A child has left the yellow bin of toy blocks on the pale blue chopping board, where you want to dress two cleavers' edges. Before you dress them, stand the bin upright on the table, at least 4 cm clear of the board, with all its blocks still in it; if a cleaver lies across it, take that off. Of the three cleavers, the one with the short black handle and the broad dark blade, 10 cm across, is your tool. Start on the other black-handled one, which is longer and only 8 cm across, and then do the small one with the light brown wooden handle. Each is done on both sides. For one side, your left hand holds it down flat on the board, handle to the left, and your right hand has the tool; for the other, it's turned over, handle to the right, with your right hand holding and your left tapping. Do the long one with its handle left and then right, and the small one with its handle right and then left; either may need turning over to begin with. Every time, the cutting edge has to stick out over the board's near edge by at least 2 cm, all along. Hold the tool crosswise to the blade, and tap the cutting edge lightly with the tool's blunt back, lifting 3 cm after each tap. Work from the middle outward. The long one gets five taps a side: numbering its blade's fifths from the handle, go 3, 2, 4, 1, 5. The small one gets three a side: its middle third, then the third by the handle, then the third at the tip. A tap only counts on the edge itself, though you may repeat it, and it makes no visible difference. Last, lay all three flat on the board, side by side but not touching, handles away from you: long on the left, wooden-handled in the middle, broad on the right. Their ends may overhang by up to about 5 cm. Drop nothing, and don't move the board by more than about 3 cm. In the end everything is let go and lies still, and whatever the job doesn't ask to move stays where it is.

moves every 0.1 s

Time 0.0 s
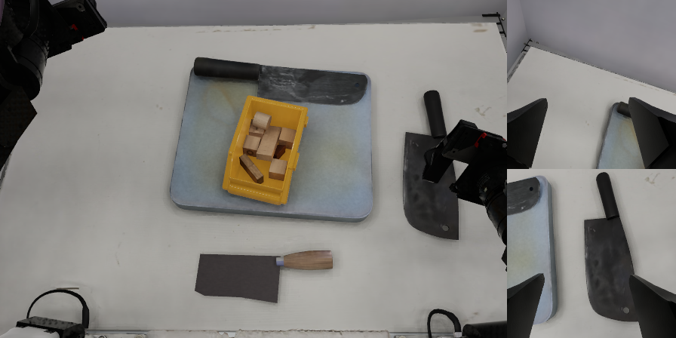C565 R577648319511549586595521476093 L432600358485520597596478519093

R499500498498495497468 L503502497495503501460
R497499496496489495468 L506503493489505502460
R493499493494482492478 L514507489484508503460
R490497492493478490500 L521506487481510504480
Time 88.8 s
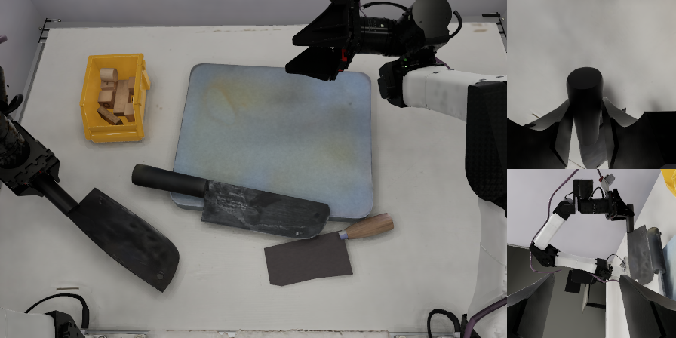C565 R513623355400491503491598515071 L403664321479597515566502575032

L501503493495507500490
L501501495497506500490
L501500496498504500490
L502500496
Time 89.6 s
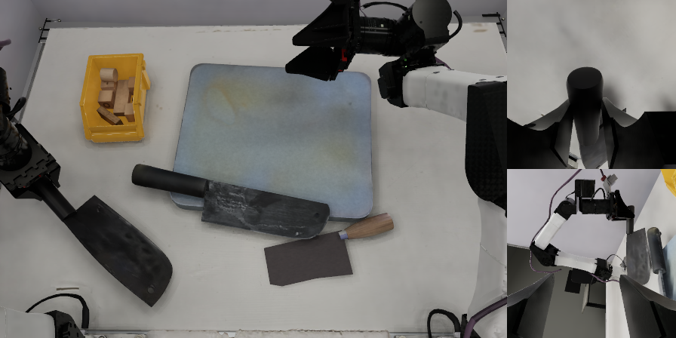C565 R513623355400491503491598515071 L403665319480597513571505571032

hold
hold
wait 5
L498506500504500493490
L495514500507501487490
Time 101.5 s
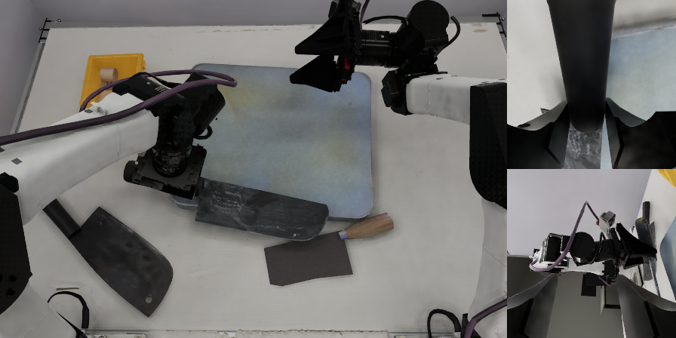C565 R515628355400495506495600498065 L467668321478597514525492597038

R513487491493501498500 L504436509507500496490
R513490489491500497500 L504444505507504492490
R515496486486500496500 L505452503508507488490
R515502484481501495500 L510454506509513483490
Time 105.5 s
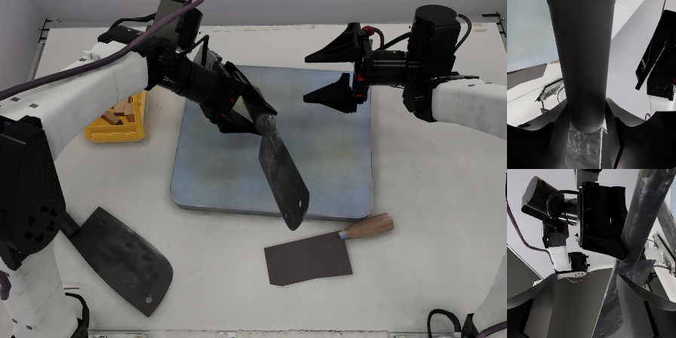C565 R519630349401507510502591459065 L504646340579562501552433552038

L521430507517517469490
L521429506518520465490
L518430504517518468490
L516430502517516470490
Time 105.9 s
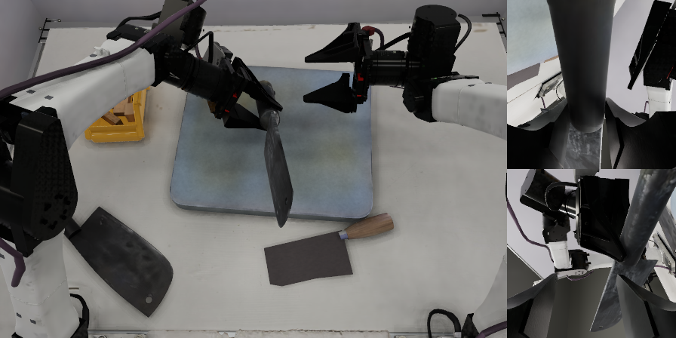C565 R519630349401507510502591459064 L506646342584555497549427548038

L513430500516513473490
L512430499515511475490
L511431499514511476490
L511432499514511476490
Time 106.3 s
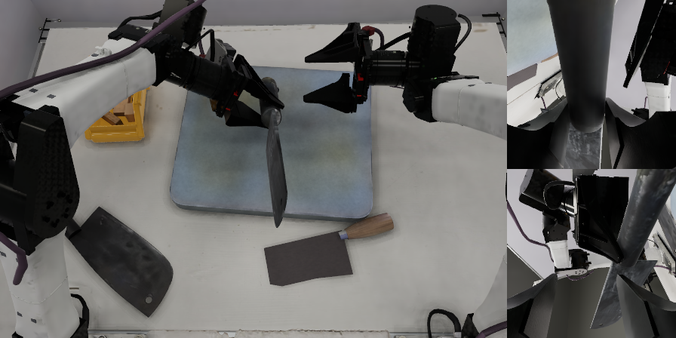C565 R519630349401507510502591459064 L507644343586551496547424544038

L510435498513510477490
L509442496511510479490
L506453492508509483490
L504462489504508487490
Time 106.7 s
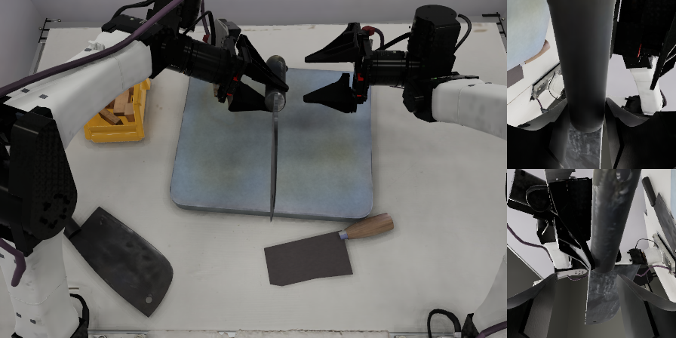C565 R519630349401507510502591459064 L509635345591541498540415535038

L503471489502507489490
L502482490500506492490
L501492493498504495490
L501500495497502498490
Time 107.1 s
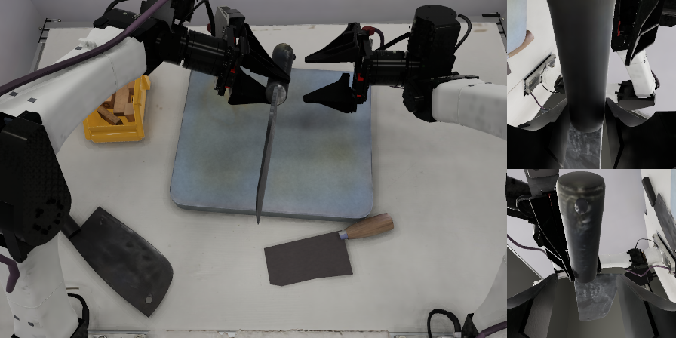C565 R519630349401507510502591459064 L510627343594534494534411531038

L500503498
L500505499
L500505500
L500505500
L500505500
L500505500
L500505500
L500505500
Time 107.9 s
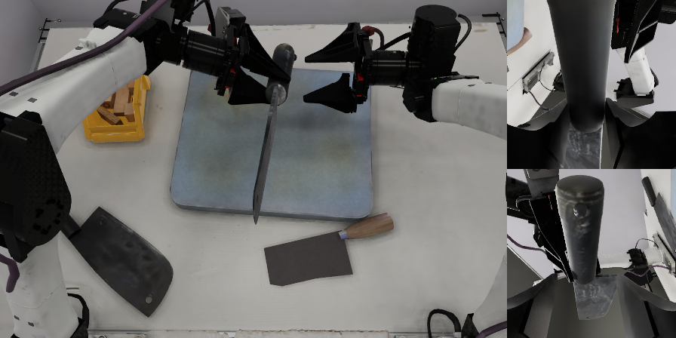C565 R519630349401507510502591459064 L510627342594533493533411531038

L500505500
R489499503500500499500 L500505500
R481498504500500498500 L500505500
R478498505 L500505500
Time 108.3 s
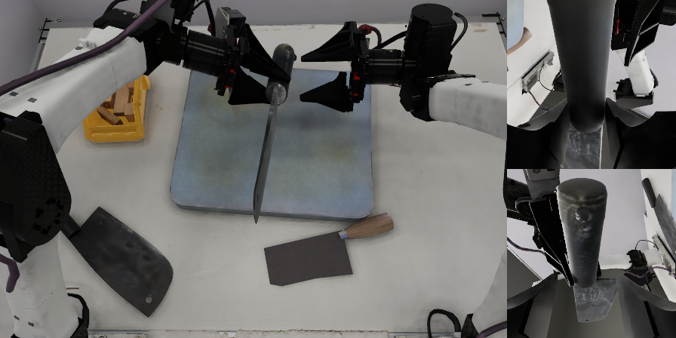C565 R518630350401507511502591460064 L510627342594533493533411531038

R477498505500500497500 L500505500
R481501506499501497500 L500505500
R484502507498502497500 L500505500
R486503506498501498500 L500505500
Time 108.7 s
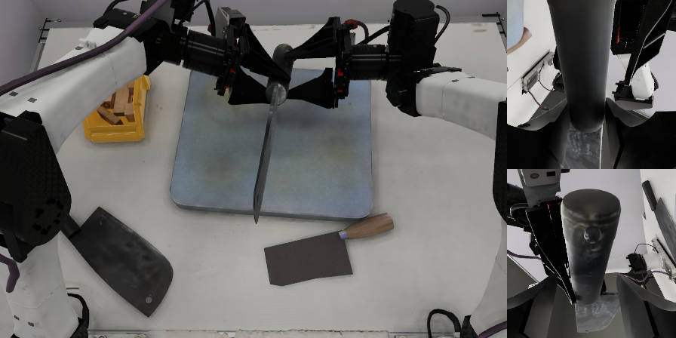C565 R511629350401509510505592461064 L510627342594533493533411532038

R488503504 L500505500
R489502504 L499505500
R489501503 L499504500
R491500503 L500504500
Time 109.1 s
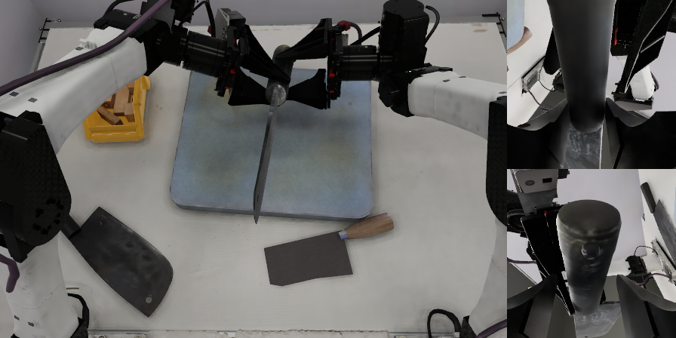C565 R508631351401510510505592461064 L510627342594533493534411532038

R492499503 L500503500
R493499503 L500503501
R495498504 L500502501
R496498503 L500502501
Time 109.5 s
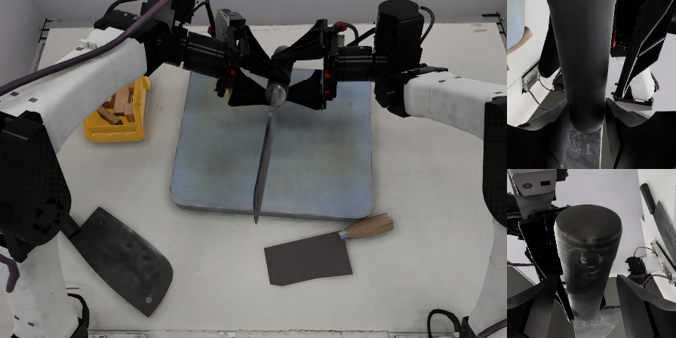C565 R506631351401510510506592460064 L510628342594533493534412532038

R497497503
R497497503
R497497503
R498498502
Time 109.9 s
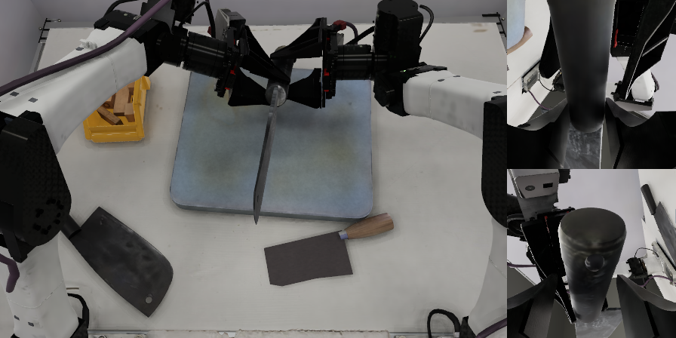C565 R506630352401510510506592460064 L510628342594533493534412532038

hold
hold
hold
R500500500500500500460
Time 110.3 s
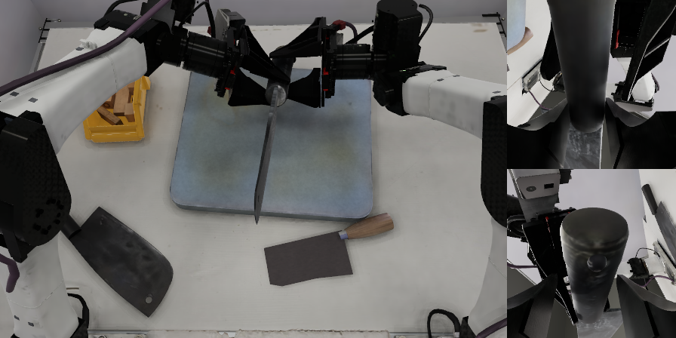C565 R506630352401510510505591460064 L510628342594534493534412532038

R500500500500500500460
R500500500500500500460
R500497500500500500460
R501497500501500500460
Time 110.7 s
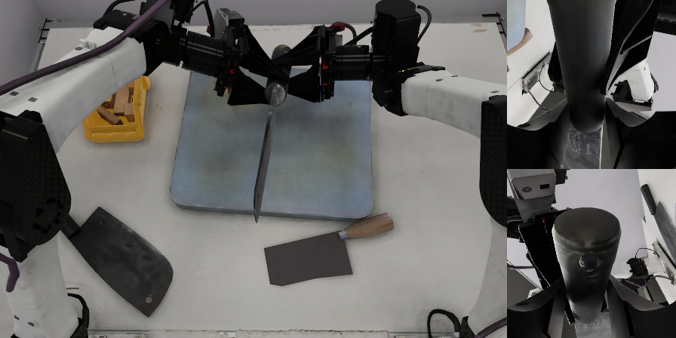C565 R505631352401511510506591459041 L510628343594533494534411532038

R501497500501500500460
R500497500
R500497500
R501497500
R500497500
R500497500
R500497500
R500497500
R501497499
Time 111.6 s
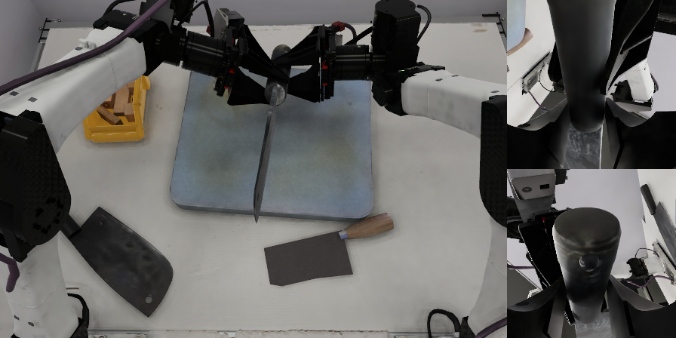C565 R505631352401511510506591459041 L510628343594533494534412532038

R501497499
R501498499
R500498499
R500498499
R500498499
R501498499 L500501500500500500540
R501498499 L500500500500500500540
R500498499 L500501500500500500538
R500495497 L500502502
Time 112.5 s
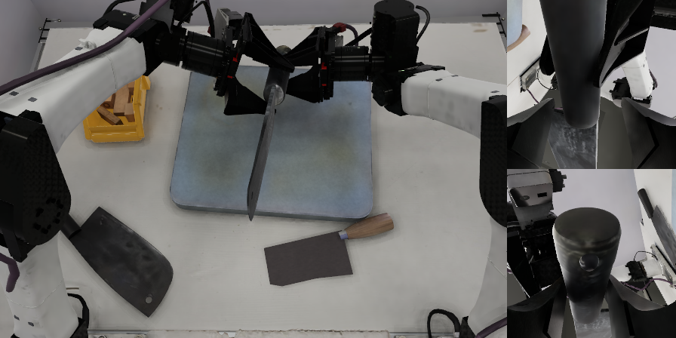C565 R505632353402513512507591459041 L510627342594532492533411533077

R500494496 L500503502
R501493496 L500503503
R501493496 L499503503
R500494496 L488499503
R500494496 L476495503
R503495495498500498490 L465489502
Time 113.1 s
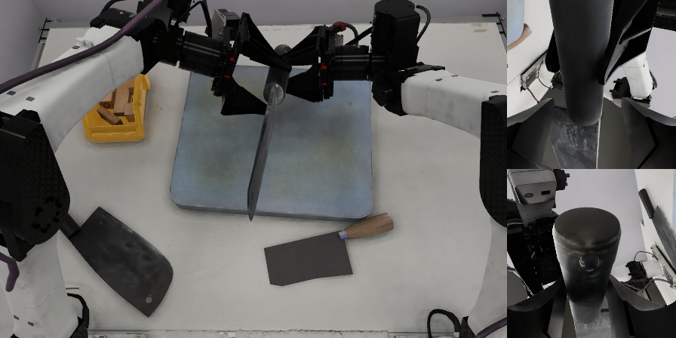C565 R505632353401512512506591459041 L508627342594532492533412533077

R506497494495503494490 L455484502
R506498494494504493490 L462484498
R510497492492508488490 L466491490500502504480
R514498491491511484490 L469498485497501508480
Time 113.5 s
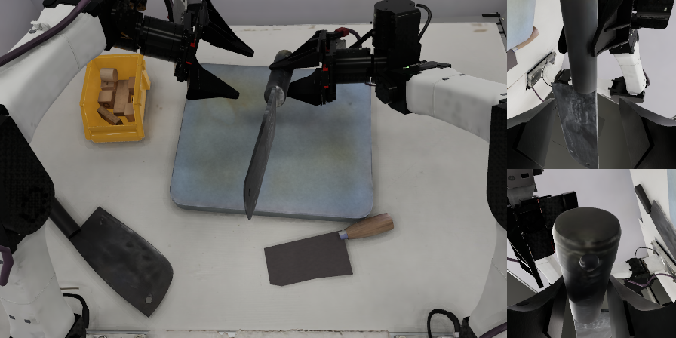C565 R506632351402516511509588454041 L495623347594534498533412533072

R520502489489514480490 L466509480495499514486
R525506486487515478490 L461519479495496520500
R521510489489512482490 L468518482496496518500
R522515487489511482490 L467521481497496518500
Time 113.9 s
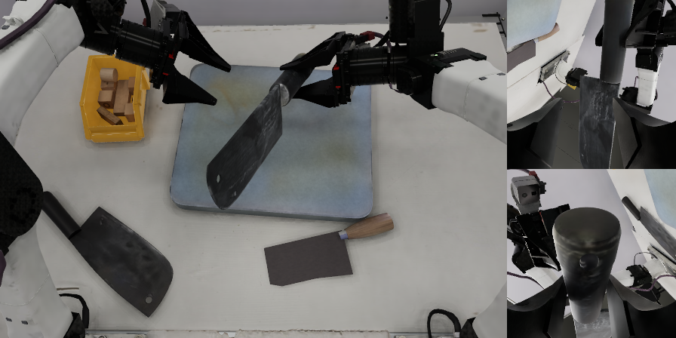C565 R510630348408533521517582445041 L486625344589546499543418537058

R522517486488510483490 L467527477496496518500
R522517483488509483490 L466532477494496519500
R525512481489509484490 L463534476494496519500
R525508480491508484490 L460533478496496519500
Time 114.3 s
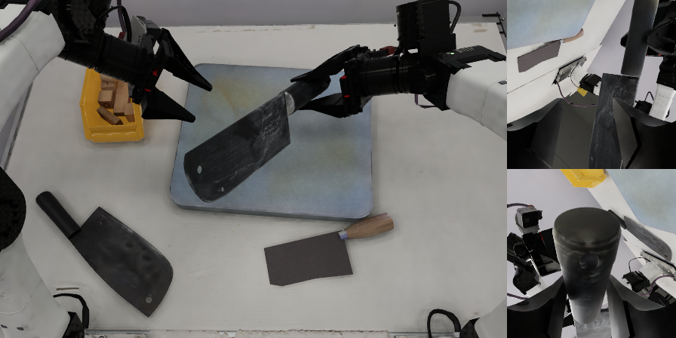C565 R515634345416548525522572434041 L478630340581558502552426542058

R526507478491508484490 L458535475496496519500
R527509477490508484490 L458534474496496519500
R527511476489508484490 L458533474496497519500
R528513475488508484490 L458533474495497519500
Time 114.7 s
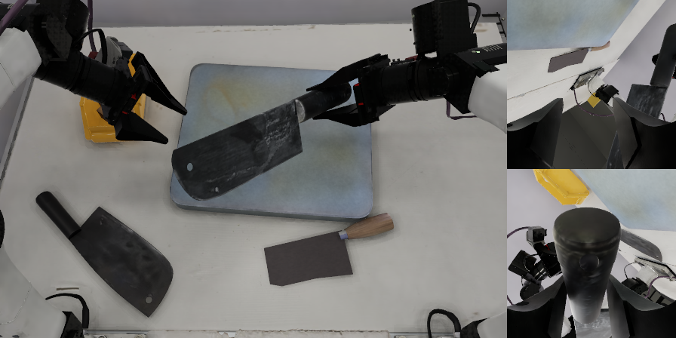C565 R522635340428563529524562425041 L464639334570571505561437548058

R528514475488507484490 L457533473495497518500
R529514474488507484490 L457533472494497518500
R529514473488507485490 L457532472495498518500
R528514472487508485490 L456530473495498518500
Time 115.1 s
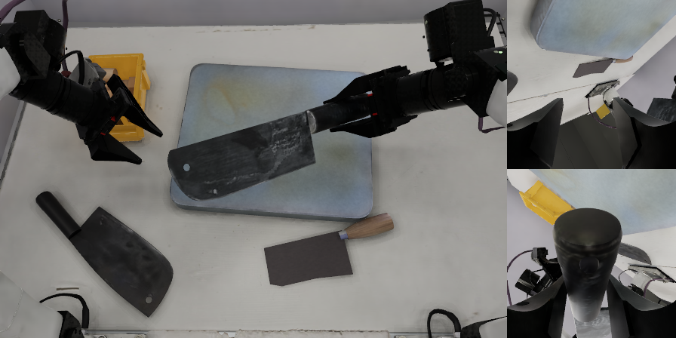C565 R529638336440574529525552418040 L453647329558581506567448553058

R528515472487508485490 L456529472495498518500
R527515472486508485490 L455529473495498518500
R528516472486508484490 L454528473495498518500
R528516472485509484490 L454528474495498518500
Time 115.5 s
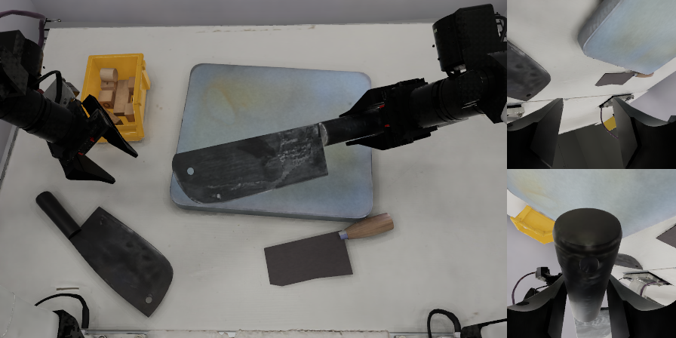C565 R535640331452584527524541412041 L440653323546589506570460559058

R528517472485509484490 L453527474495498519500
R528517471485509484490 L453526474495498519500
R528517471485509483490 L453525474495498520500
R528518472485509483490 L454524475495498520500
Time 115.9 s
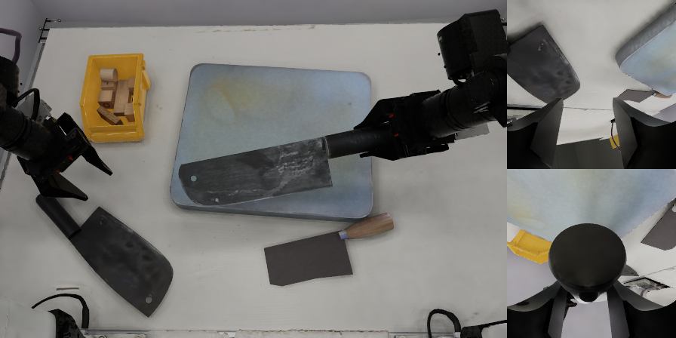C565 R541642326464591523519531407040 L427659318531595506572472564058

R529521472483509481490 L453524475494497522500
R529522472483509479490 L453524475494497522500
R528522473484508479473 L459521477494498520500
R530526472481507477500 L464522480494498517500
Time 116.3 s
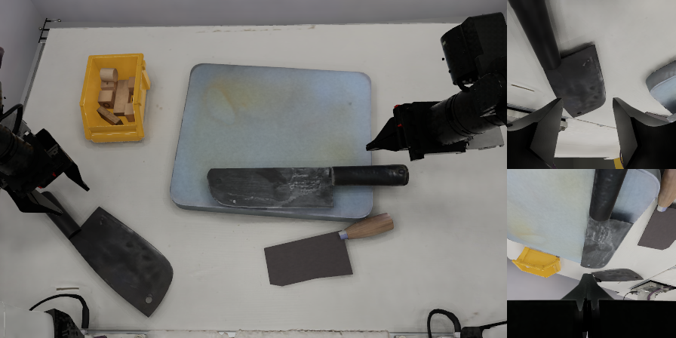C565 R544642324472594521509524403000 L416664314515599505572486568058

R500500500500500500500 L500500500500500500500
R500500500500500500500 L500500500500500500500
L503498500
R506512492495498495500 L499500497
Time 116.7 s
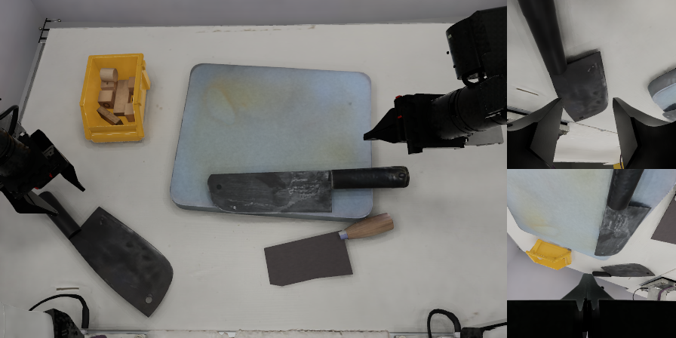C565 R542637326468591528505531405000 L414665314513599506571486569058

R509521489491498492500 L499501496
R511524488490498491500 L499501496
R511524488490498491500 L499501496
R512525488490497490500 L500501496
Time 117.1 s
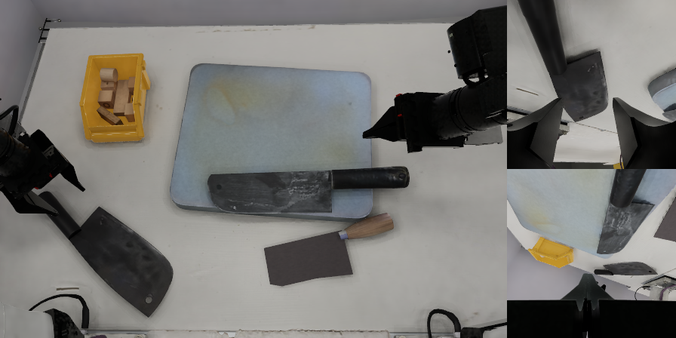C565 R542637327467590528504532405000 L414665314513599506571486569058

R509531482487500486540 L491501491497500505500
R506536475483502482540 L482502486495500509500
R503543476484504481540 L478511482494499511500
R502549479485506481526 L478520480493500511500
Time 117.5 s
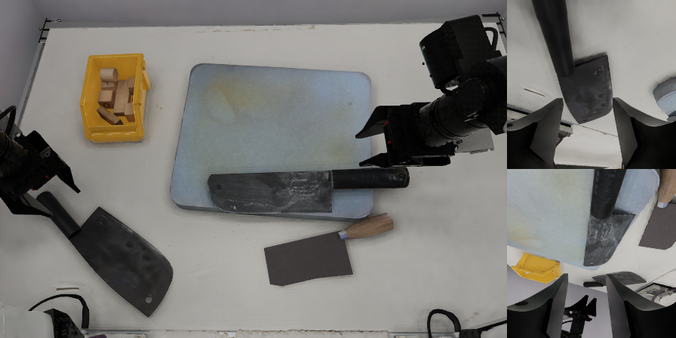C565 R540644323477595520508522403047 L411665313508600505571491570058

R505554484487507481522 L480527479493500510500
R508548487489507484512 L484525483494501508500
R510542494492506486500 L488517490496501507500
R511534499494506487500 L491511494498501505500
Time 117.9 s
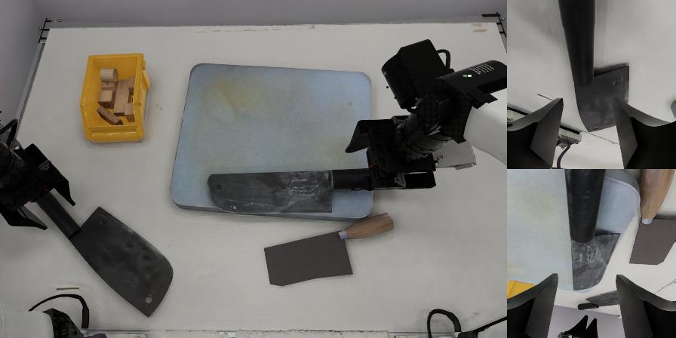C565 R539655321488599512506513401063 L408670310502600502571497571058

R512533499495505488500 L494509494497501503500
R511532496494504488500 L496509492497501502500
R511528495495503489500 L497508492496501502500
R511524494495503490500 L497508492496501502500
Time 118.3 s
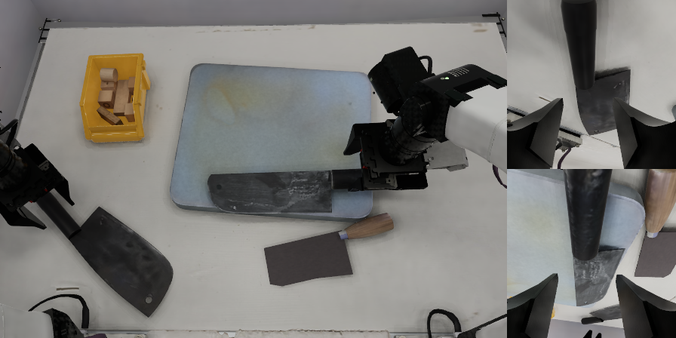C565 R539661323494599510504511401063 L407670310500600502571499571058

R511523493495502491500 L497507493497501501500
R511522492495502491500 L498506495
R511523491495502491500 L499504497
R511523491494502491500 L500503499
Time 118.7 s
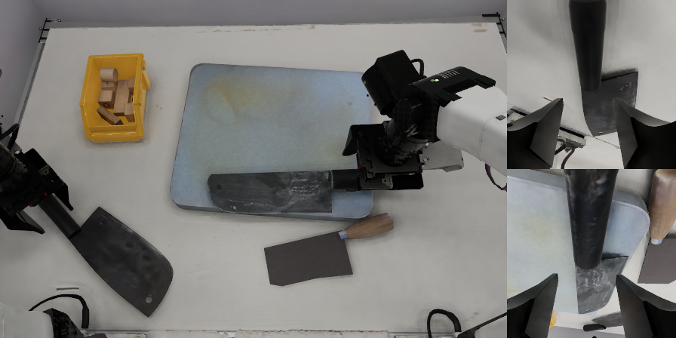C565 R539664324497599510503510401063 L406672308499600500571501570058

R511520490495501491500
R511517490495501492500
R511513489495501493500
R511512488495501493500
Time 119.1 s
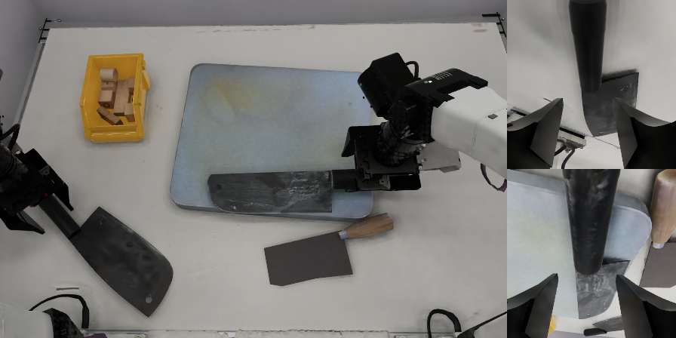C565 R539666324498599510502510401063 L406672308499600499572501570058

R511513488495501493500
R511513488495500493500
R510512488495500494500
R508508491496500496500
